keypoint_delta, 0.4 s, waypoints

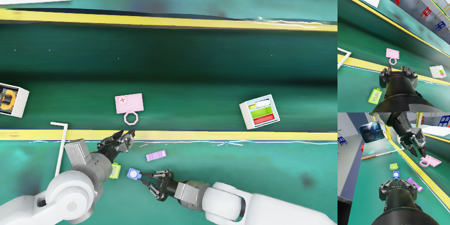R -37 842 -100, -71 68 16, 34 13 93, 13. L -81 794 48, 31 80 51, 89 -43 15, 42. Camera 868, 6 99 13, 100 -6 0

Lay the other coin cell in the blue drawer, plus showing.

R482510498518515511505506488 L515512577432543491409490501
